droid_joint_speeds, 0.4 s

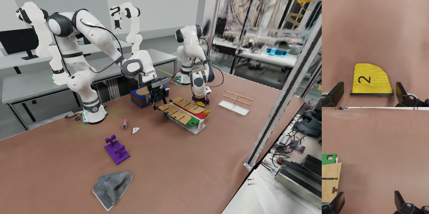R joints 44 -9 -11 -144 -42 156 65, 463 -235 242, 47 3 -88, 9 -100 1, 84. L joints -63 36 24 -114 3 120 -150, 414 285 19, -18 50 -84, 95 33 -1, 85. Camera 1050 -716 775, -63 52 -58, 64 77 0

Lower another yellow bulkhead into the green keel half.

[0.00, 0.00, 0.00, 0.00, 0.00, 0.00, 0.00, 0.00, -0.04, 0.01, 0.04, 0.00, -0.04, 0.00, 0.03, 0.00]
